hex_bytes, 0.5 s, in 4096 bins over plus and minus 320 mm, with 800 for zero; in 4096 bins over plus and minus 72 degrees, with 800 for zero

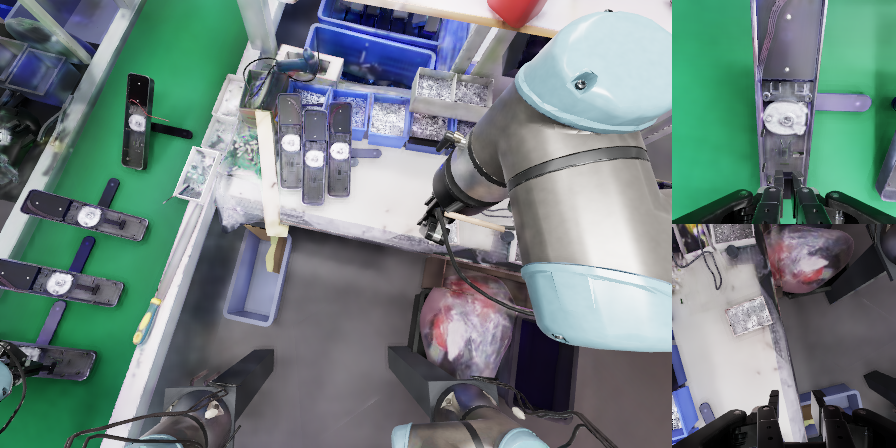R 164 446 129, 0 100 0, -40 0 -91, 33. L -606 648 -147, 2 100 -1, 22 1 98, 10. Camera 746, 2 97 24, 100 -2 0

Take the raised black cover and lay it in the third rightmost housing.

7FF7FE7FF8008008009EA81D801835800800800FFF
